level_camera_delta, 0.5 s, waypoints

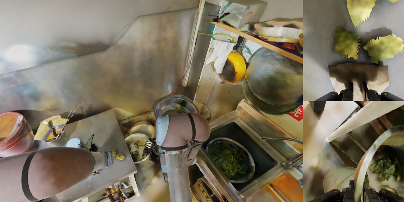R -38 1121 495, -40 90 18, -82 -44 37, 14. L -407 1000 365, -1 100 0, 63 0 -77, 18. Camera 1018, -1 72 70, 100 1 0

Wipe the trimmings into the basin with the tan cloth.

R500500500500500500486 L541500508500491500499
